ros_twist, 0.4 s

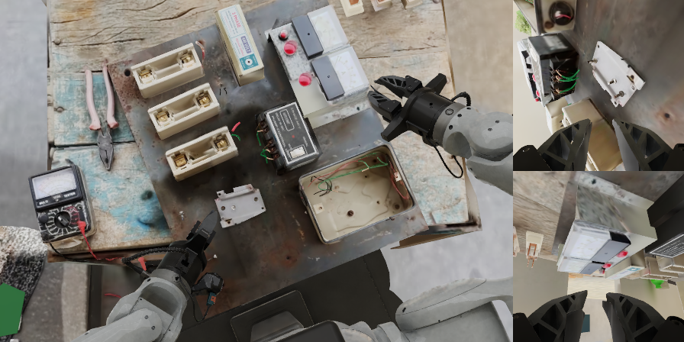R 389 -325 189, 74 35 -57, -40 92 4, 20. L 288 37 93, 55 -59 -59, -24 56 -79, 20. Camera 148 -3 1218, 17 -7 -98, -36 -93 0

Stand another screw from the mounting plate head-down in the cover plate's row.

right_twist: {linear: {x: 0.000, y: 0.000, z: 0.000}, angular: {x: 0.00, y: 0.00, z: 0.00}}
right_gripper: {position: 0.020}
left_twist: {linear: {x: -0.010, y: 0.049, z: -0.024}, angular: {x: -1.05, y: 1.03, z: 1.17}}
left_gripper: {position: 0.020}
